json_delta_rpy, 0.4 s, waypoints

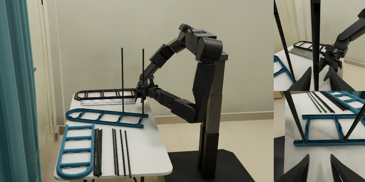R 338 -266 86, 30 84 -44, 94 -34 0, 40. L 307 -164 229, 40 -92 -2, -92 -40 1, 31. Camera 560 1785 917, -10 -93 -34, -99 10 0

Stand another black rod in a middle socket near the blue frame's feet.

{"right": {"position": {"x": 0.0, "y": 0.0, "z": -0.2}, "rotation": {"roll": 0.0, "pitch": 0.1, "yaw": 0.0}}, "left": {"position": {"x": -13.7, "y": 54.5, "z": 1.4}, "rotation": {"roll": 2.1, "pitch": -0.1, "yaw": -0.4}, "grip": 0.32}}
